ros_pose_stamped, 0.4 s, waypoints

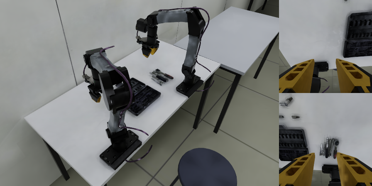R 275 -245 152, 5 6 -100, 2 -100 -5, 48. L 190 226 164, 3 -3 -100, -5 -100 3, 48. Camera -422 658 854, 48 -56 -67, -75 -66 0
right_pose: {position: {x: 0.2750, y: -0.2454, z: 0.1522}, orientation: {x: -0.999, y: -0.008, z: -0.024, w: 0.028}}
right_gripper: {position: 0.0477}
left_pose: {position: {x: 0.1903, y: 0.2261, z: 0.1641}, orientation: {x: 1.000, y: -0.023, z: 0.014, w: 0.015}}
left_gripper: {position: 0.0478}

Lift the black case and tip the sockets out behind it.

right_pose: {position: {x: 0.2724, y: -0.2642, z: 0.1640}, orientation: {x: -0.999, y: 0.005, z: -0.033, w: -0.003}}
right_gripper: {position: 0.0488}
left_pose: {position: {x: 0.1986, y: 0.2338, z: 0.1666}, orientation: {x: 0.999, y: -0.004, z: 0.039, w: 0.003}}
left_gripper: {position: 0.0488}
